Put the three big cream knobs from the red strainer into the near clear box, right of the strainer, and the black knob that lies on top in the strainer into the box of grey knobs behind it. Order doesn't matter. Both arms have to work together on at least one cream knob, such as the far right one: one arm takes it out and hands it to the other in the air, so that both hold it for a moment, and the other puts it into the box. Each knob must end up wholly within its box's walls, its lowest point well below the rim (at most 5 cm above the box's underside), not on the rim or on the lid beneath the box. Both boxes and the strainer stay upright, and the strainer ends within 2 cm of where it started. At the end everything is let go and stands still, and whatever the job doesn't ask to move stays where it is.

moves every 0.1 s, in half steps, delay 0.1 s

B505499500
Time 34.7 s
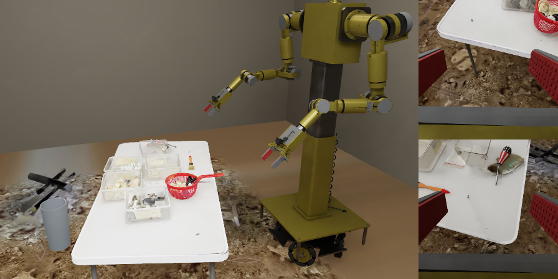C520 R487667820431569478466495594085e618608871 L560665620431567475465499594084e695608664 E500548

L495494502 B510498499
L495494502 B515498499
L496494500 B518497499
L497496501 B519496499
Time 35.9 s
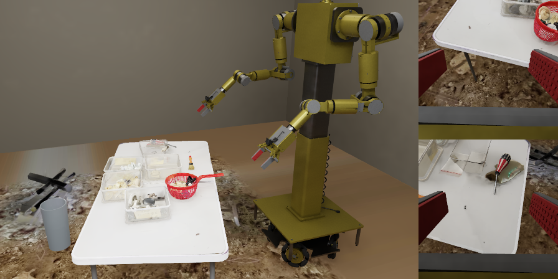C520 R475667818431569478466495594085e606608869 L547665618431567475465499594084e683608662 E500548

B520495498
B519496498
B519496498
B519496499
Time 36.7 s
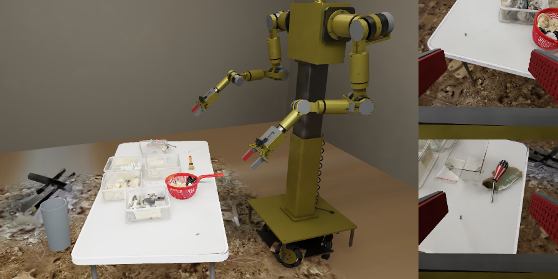C520 R465667817431569479467495594085e597608868 L537665616430567475466499594084e672608660 E500548

B519496499
B520495499
B520495498
B520495498
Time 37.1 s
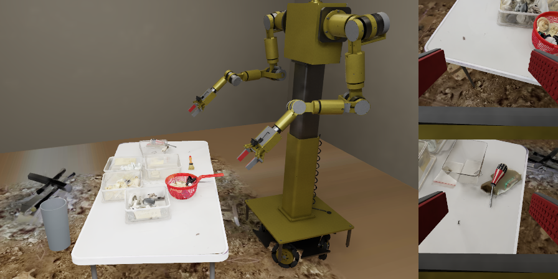C520 R460667817430569479467495594085e592608867 L531665616430567475466500594084e667608659 E500548

B519496498
B519496498
B519496499
B519496499
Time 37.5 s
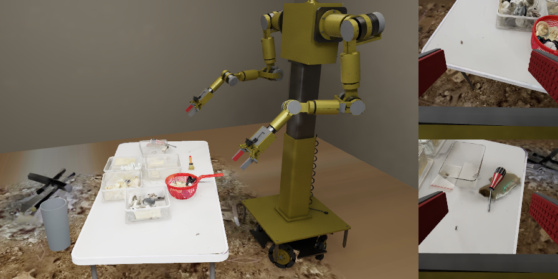C520 R456667817430569479467495594085e588608866 L526665615430567476466500594084e662608658 E500548

B519496499
B519496498
B519496498
B520496498
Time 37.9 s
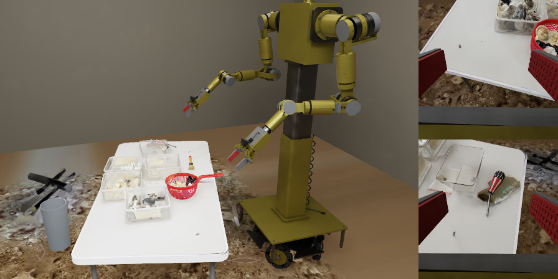C520 R451667816430569479468495594085e583608865 L521665615430567476467500594084e656608657 E500548

B520495498
B520495498
B520495499
B519496499
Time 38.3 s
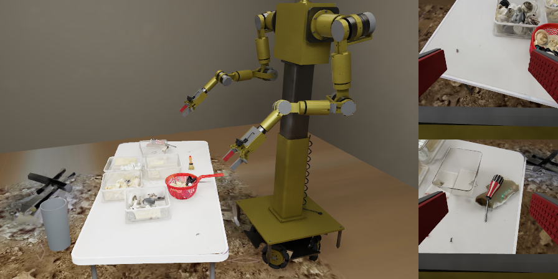C520 R446667816430569480468495595085e579608865 L515665614430567476467500594084e651608656 E500548

B519496498
B519496498
B519496498
B519496498
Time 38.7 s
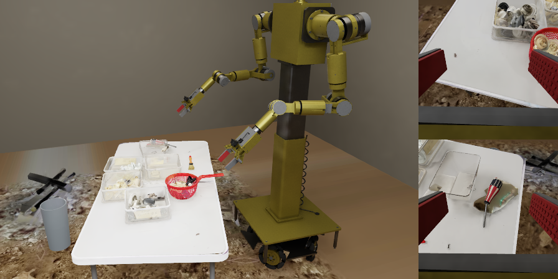C520 R441667816430569480468495595085e574608864 L510665614430567476467500595084e646608655 E500548

B519496498
B519496499
B520496499
B520495498
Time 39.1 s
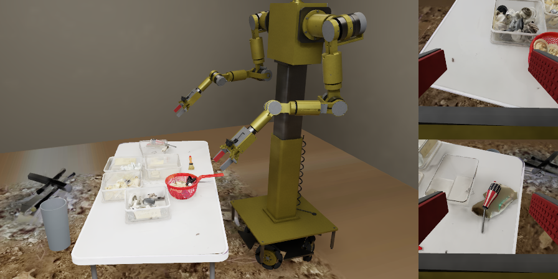C520 R437667816430569480468495595085e569608863 L505665613430567476468500595084e641608654 E500548

B520495498
B519495498
B519496498
B519496499
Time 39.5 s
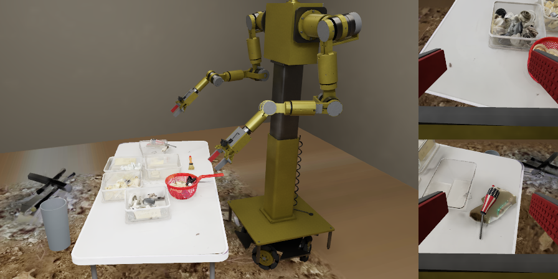C520 R432667815430569480469495595085e565608863 L499665613430567477468500595084e635608653 E500548

B519496499
B520496498
B520496498
B520496498
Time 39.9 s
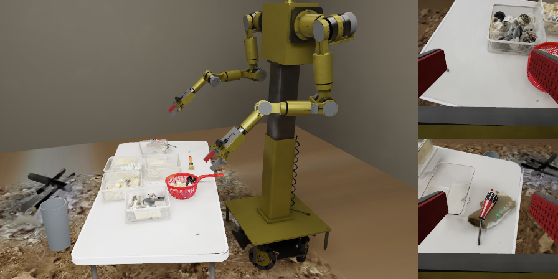C520 R427667815430569481469495595085e560608862 L494665613430567477468500595084e630608652 E500548

B519496498
B519496498
B519496499
B519496499
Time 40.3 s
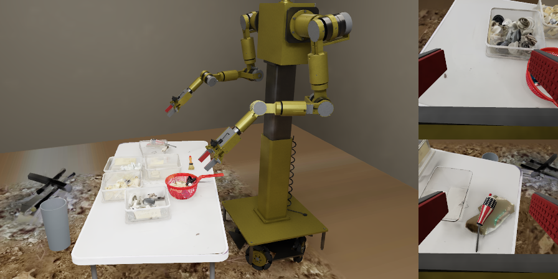C520 R422667815430569481469495595085e556608861 L488665612430567477468500595084e625608651 E500548

B519496498
B519495498
B519495498
B520495498
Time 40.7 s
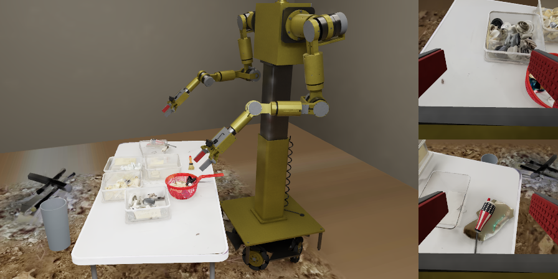C520 R418667815430569481470495595085e551608861 L483665612430567477469500595084e620608651 E500548

B520496499
B520496499
B520496499
B519496498
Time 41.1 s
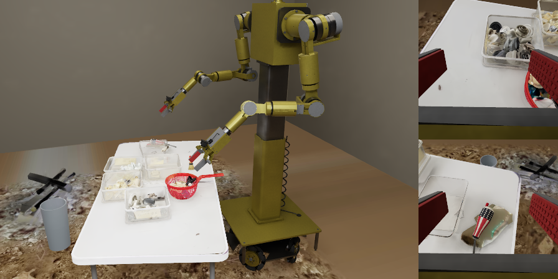C520 R413667814430569481470495595085e546608860 L478665611430567477469500595084e614608650 E500548

B519496498
B519496498
B519496498
B519496498
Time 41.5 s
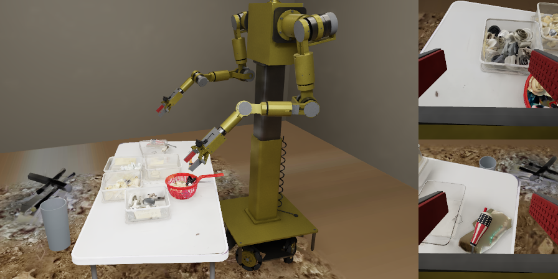C520 R408667814430569481470495595085e542608860 L472665611430567478469500595084e609608649 E500548

B519496498
B519496499
B520496499
B520495498
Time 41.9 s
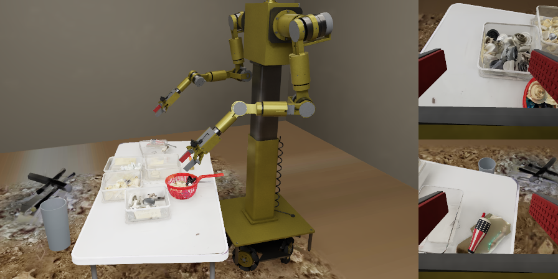C520 R404667814430569482470495595085e537608859 L467665610429567478470500595084e604608648 E500548

B520495498
B520495498
B519496499
B519496499
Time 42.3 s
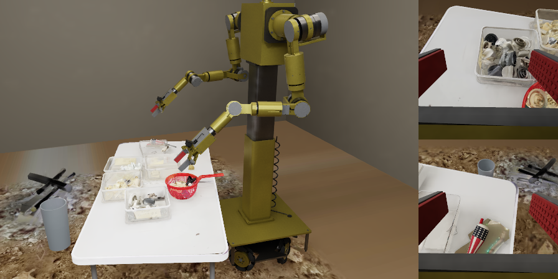C520 R399667814430569482471495596085e532608859 L461665610429567478470500595084e599608648 E500548

B519496498
B519496498
B519496498
B519496498
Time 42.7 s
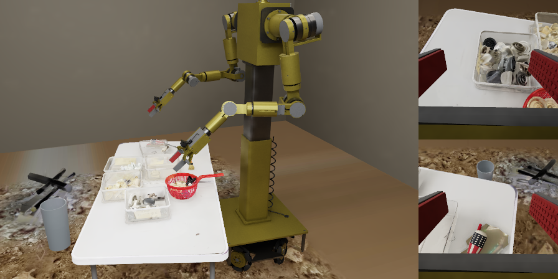C520 R394667814430569482471495596085e528608858 L456665610429567478470500595084e593608647 E500548

B520496498
B520496499
B520496499
B519496499
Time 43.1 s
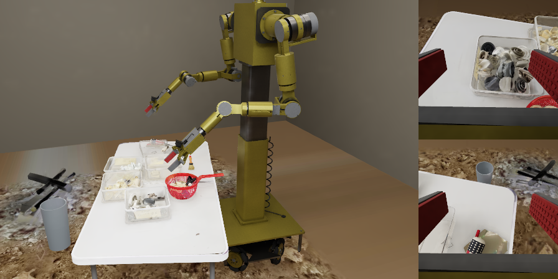C520 R389667814430569482471495596085e523608857 L451665609429567478470500596084e588608646 E500548

B519496498
B519495498
B519495498
B520495498
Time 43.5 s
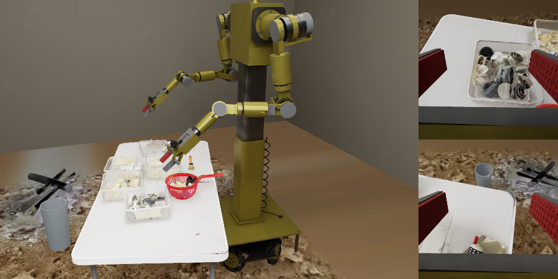C520 R384667814430569482472495596085e519608857 L446665609429567479471500596084e583608645 E500548

B520496498
B520496499
B519496498
B519496498
